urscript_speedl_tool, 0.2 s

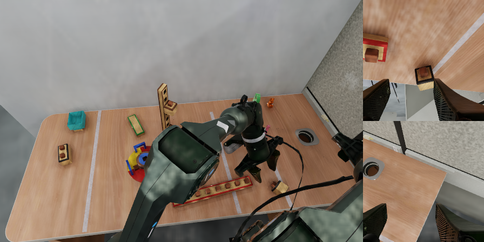R 425 458 207, 44 85 29, 54 0 -84, 56. L 247 593 250, 39 85 -35, 81 -14 57, 51. Camera 657, 0 80 60, 100 0 0

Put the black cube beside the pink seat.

speedl(in_tool([0.000, 0.000, 0.000, 0.00, 0.00, 0.00]), a=5) # right
rq_move(111) # right
speedl(in_tool([-0.023, 0.028, 0.065, 0.02, -0.21, -0.57]), a=5) # left
rq_move(119) # left
